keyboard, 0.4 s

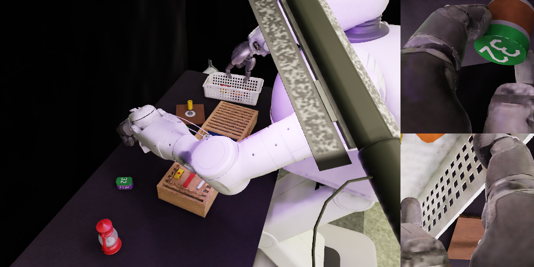R 178 688 1175, 6 99 11, 87 0 -49, 59, tips -56 -60 202, -53 -131 202, -26 -77 96, -5 -81 91, 14 -87 80. L -215 736 814, 8 96 28, -95 -1 30, 29, tips -43 77 196, -43 117 196, -22 72 103, -2 75 100, 16 82 88. Camera 804, 0 66 75, 100 -1 0

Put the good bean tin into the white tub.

R> z3 L> d46 r39 s6 i2 e1 x18
